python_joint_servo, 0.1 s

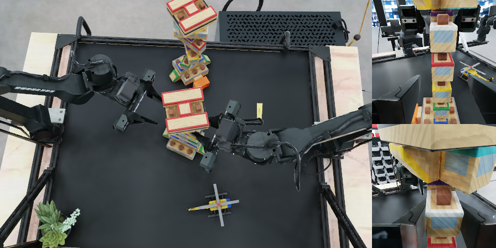R joints 17 85 46 29 39 7, -15 -21 239, 39 91 -14, 92 -39 0, 31. L joints 23 79 30 37 45 9, 26 76 200, -39 -91 -14, -92 39 0, 56. Camera -223 -13 959, 28 2 -96, 5 -100 0
right.servo_j([0.291, 1.492, 0.801, 0.502, 0.678, 0.114])
right.gripper.move(0.031)
left.servo_j([0.398, 1.383, 0.532, 0.644, 0.779, 0.160])
left.gripper.move(0.056)

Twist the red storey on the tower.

right.gripper.move(0.000)
left.servo_j([0.364, 1.431, 0.554, 0.683, 0.743, 0.139])
left.gripper.move(0.058)
